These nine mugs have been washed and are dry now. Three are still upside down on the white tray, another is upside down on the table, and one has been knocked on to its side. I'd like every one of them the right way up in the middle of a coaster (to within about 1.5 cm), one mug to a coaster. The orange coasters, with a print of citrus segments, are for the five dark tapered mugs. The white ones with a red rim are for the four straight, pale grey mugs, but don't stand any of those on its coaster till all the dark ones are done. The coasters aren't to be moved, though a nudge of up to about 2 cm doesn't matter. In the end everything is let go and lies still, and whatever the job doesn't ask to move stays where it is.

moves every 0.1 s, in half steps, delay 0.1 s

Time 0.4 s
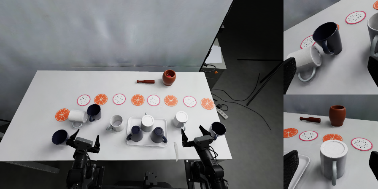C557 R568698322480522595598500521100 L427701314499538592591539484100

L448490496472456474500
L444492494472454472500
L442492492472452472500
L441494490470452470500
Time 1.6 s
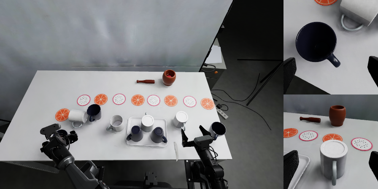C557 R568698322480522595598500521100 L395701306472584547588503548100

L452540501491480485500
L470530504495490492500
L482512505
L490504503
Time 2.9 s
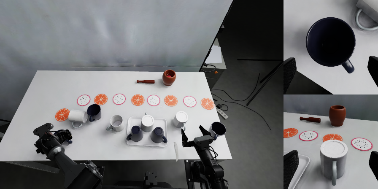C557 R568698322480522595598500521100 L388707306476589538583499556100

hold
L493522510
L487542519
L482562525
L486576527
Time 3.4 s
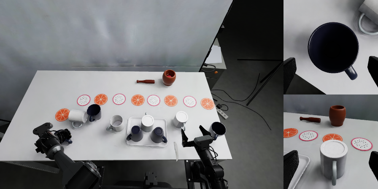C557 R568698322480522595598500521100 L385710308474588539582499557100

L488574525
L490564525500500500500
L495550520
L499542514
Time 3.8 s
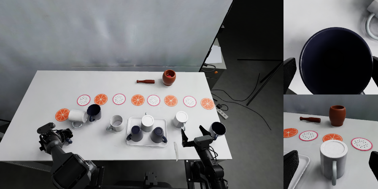C557 R568698322480522595598500521100 L382720313474589538582499558100

L504526506
L508516501
L510512497
L510510497
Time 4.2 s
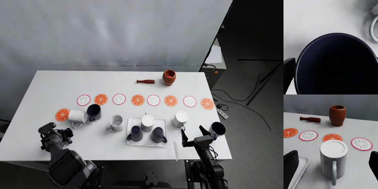C557 R568698322480522595598500521100 L380723314473588539581499558100

L512510497
L510508497
L506506496
L502502498
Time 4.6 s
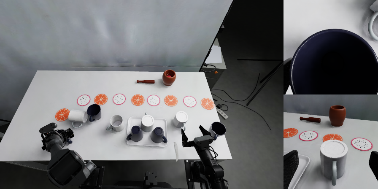C557 R568698322480522595598500521100 L381724314474589538582499557100

hold
hold
R488500499492492495500 L500500500500502502460
R478502496486486493500 L500500500500500502460
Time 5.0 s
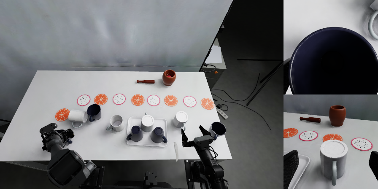C557 R568698322479523595598500521100 L382725314475589538582499557093

R466500496479478488500 L500478500500500502460
R462496493477474486500 L500456500502500500460
R454496493473468482500 L495432508502502500460
R450500492469466480500 L484412523504502504460
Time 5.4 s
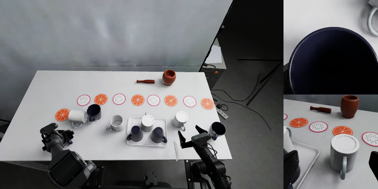C557 R562699321469535588594500533100 L383723313477590536582498557083

R447502490468462478500 L464412560506506504490
R443502490466462475500 L452422585506510504490
R439504488466460475500 L441442616506516504490
R439506488466462473500 L436456636504518504490
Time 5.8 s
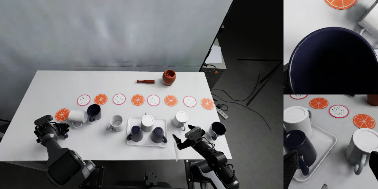C557 R554700319458553574586498550100 L379714320478590537584498554083

R439508488468466476500 L435470646506518504490
R439510488470470478500 L437476646506518504490
R441514490474474478500 L444486632506516506490
R441518490475476480500 L451490621506516506490
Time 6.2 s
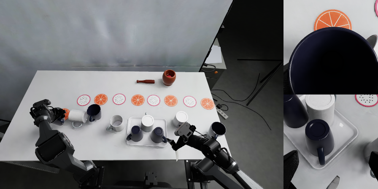C557 R543702316453573549571499570100 L368712344483590540590498544083

R450528500483484485500 L463506592508512507490
R457534509491490489500 L471518566508510507490
R473522512496496496500 L481508541508504505490
R483506513 L486486529510502507490
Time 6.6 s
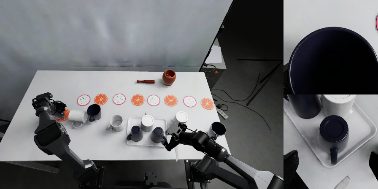C557 R535707314456582536564501577100 L363719357485591539593499538084

R491498509 L488468523510500507490
R493496508 L488462523512500507490
R495496508 L488464521512500507490
R495496508 L491466517510500507490
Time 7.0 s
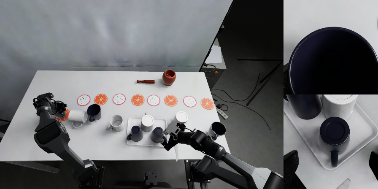C557 R534708315456582536564501577100 L363720358485591540593499537084

R496496506 L493472516508500505490
R496496504 L495478512508500503490
R498496502 L498484506
L500490502
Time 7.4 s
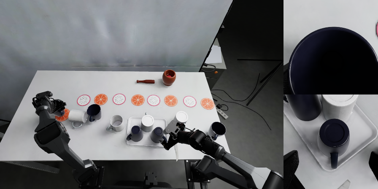C557 R534707316455582537564501577100 L362717360484589542593499537084

L498496500
hold
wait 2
R489522511 L498512498
R478542520 L498524500
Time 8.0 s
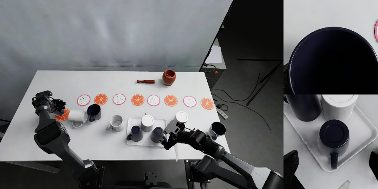C557 R534707316455582537564501577100 L362716360484589543593499537084

R470560528 L500532498
R468570528 L502544494
R470568524 L505548492494500498490
R472560520 L505546492494500498490
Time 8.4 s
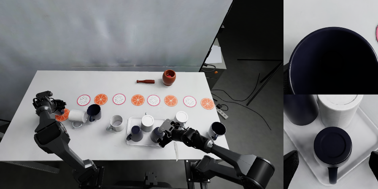C557 R529715320456582537564500577100 L361717361482587546593500537084

R481548515 L504538494494500498490
R487540509 L503534492
R496526504 L505528492
R500516498 L505524492
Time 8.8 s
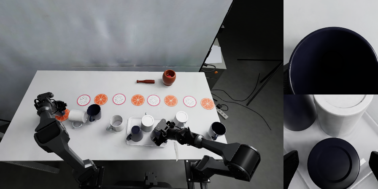C557 R524723324455582537564501577100 L361721361482587545593500537084

R504510494 L505522492
R507508492 L505522492
R507508492 L505522492
R507508492 L505522492
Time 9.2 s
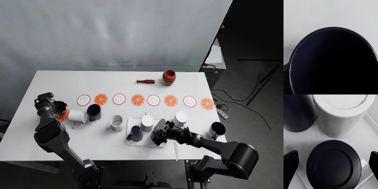C557 R524724325455581537564500577100 L361721361482587545593500537084

R505508492 L505518492
R502504496 L504512494
L502504498
hold
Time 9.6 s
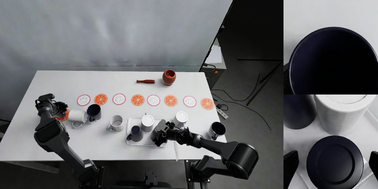C557 R525725324456582536564501577100 L362724360483589543593499537084

hold
hold
R500500500502500500460 L500500500500500500518
R500500500502500500460 L500500500500500500518
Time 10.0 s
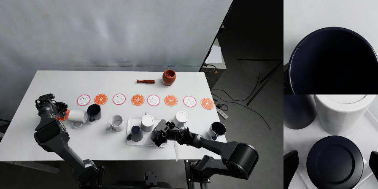C557 R525725324456582536564501577092 L362724360483589543593500537084

R500500500500500500460 L500500500500500500514
R502500500500500500460
R500500500500500500460
R500500500500498498460
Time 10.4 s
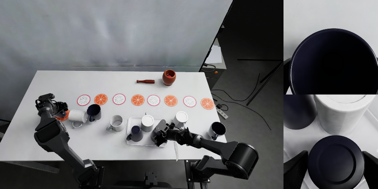C557 R525725324456582537564501577072 L361724361483588544593500537099

hold
R500492500502500500490 L507484486
R500484500 L512468477
R500468500 L517448465496500498500
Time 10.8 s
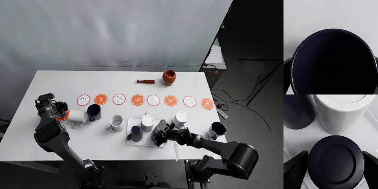C557 R525725324456582537564500577072 L362722360482588544593500537099

R498452500 L517442453494500496500
R494426504 L545446455499496490500
R487404509504502506490 L569448461505492488500
R491392507497512514490 L606464472514488479500
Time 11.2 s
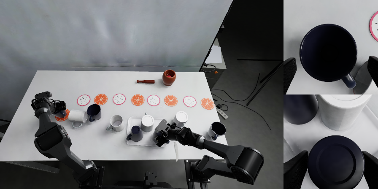C557 R526720322459584534564500577072 L366710355483588545593499537099

R496390502488522521490 L638478482518486471500
R498402500478530526490 L659490490521484465500
R496414502472536530490 L665494494525484464500
R487426509469538534490 L663496496527482462500
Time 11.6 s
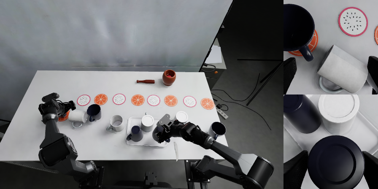C557 R526707321456584531571511569072 L388704352491584553589483543099

R481432517469540536490 L661498496529482460500
R474436524469540536490 L661498494529484458500
R472440532469540536490 L661498492531484456500
R469448536469538536490 L659496486532486452500
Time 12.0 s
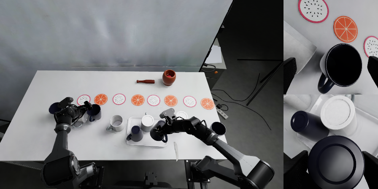C557 R524699323449582526580534548072 L416703351503575566580459544099

R469450540469538536490 L656494481532486450500
R467452542469538538490 L652490477532488446500
R467452544467536538490 L646488473532490442500
R465452546467536538490 L635484468530494440500
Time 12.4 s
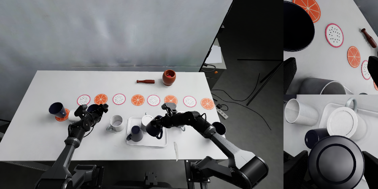C557 R521695327443579522581552526072 L440701348516562577565435539099

R464452548467536538490 L623482465530496440500
R464452548467536540490 L609476462528498440500
R464452548467534540490 L597472461526500440500
R464450548467532542490 L585468460526502440500
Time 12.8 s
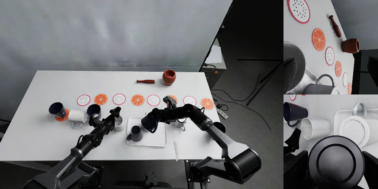C557 R516691335433571520572569495072 L466697341534536587534409524099

R464450548467532542490 L579466458526506444500
R463450543469530540490 L567466459524508448500
R461452539469528538490 L559468460520508449500
R463454535473524534490 L548472467515508455500
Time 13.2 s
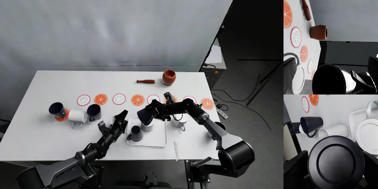C557 R510688342424562519556577470072 L480690334546509588503400509099

R467454536476522532490 L540474473513506459500
R470456532480520529490 L534480494510504471500
R472458530482518527490 L533488512507504480500
R478462520488514521490 L521498516505502492500
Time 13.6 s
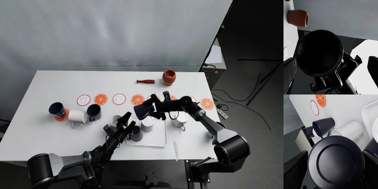C557 R506686346419555519542577452072 L488685331549492587480402503099

R485464513497508516490 L513498509
R489466509501504512490 L504500506
R492468505501502508490 L500502506
R494470504501500508490 L500504506
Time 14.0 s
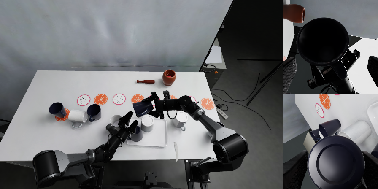C557 R505686348418553522535577447072 L490684332551489586477403502099

R494470504501500508490 L498504506
R494474504502500506490 L500502504
R494480500
R496488498
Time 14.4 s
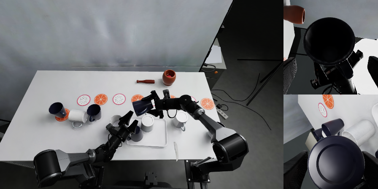C557 R504683349417551522534578447072 L490684332550490586477403501099

R498492496
R500496498
R500496498
R500496500
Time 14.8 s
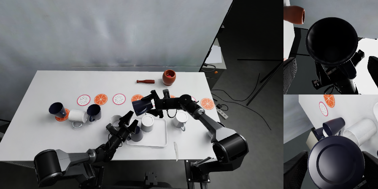C557 R504683349416550522533578447072 L490684332550489586478402501099

hold
hold
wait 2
L509498519
L517496537
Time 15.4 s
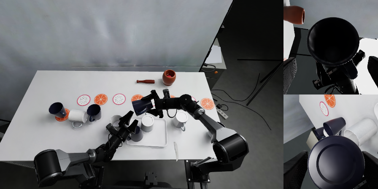C557 R503682349416550522533578447072 L490684333550489586478402501099

L528494550502502498500
L534494551
L535496547
L531496544
